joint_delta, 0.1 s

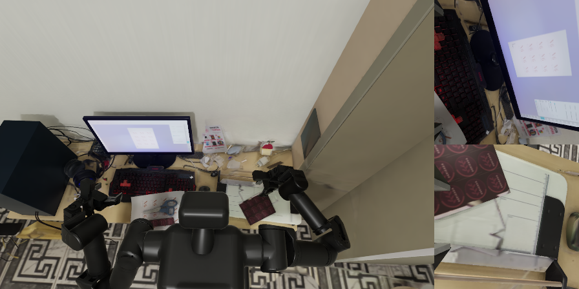R joints -5 -60 16 -121 7 28 85, 343 -261 97, -8 40 -91, 99 13 -3, 60. L joints 28 22 67 -155 -1 74 -86, 255 435 279, 76 -29 -58, -37 -93 -2, 107. Camera -103 -48 1281, 52 2 -85, 4 -100 0

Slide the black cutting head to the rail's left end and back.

R365455610539528528517499
